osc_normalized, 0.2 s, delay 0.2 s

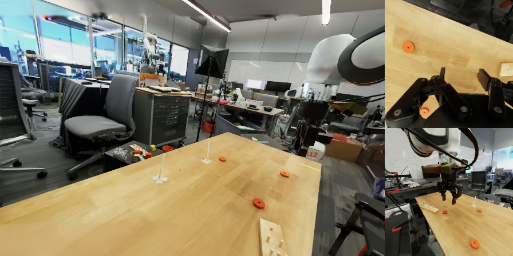R 414 -7 176, -5 4 -100, -34 94 5, 60. Camera 363 607 359, 63 -71 -30, -71 -69 13

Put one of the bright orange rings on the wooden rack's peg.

[0.031, -0.129, -0.097, 0.002, -0.014, 0.022, -0.42]
